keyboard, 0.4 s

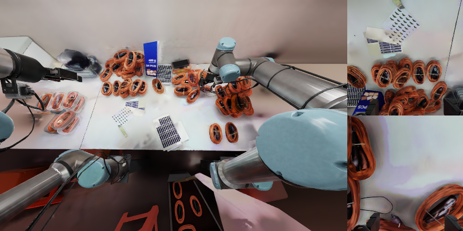R 237 615 470, 0 100 0, -99 0 -17, 88. L -436 335 303, 1 88 48, -100 0 2, 88. Camera 758, -1 93 38, 100 1 0

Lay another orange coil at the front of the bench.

R> a42 f18 w72 q1 x1
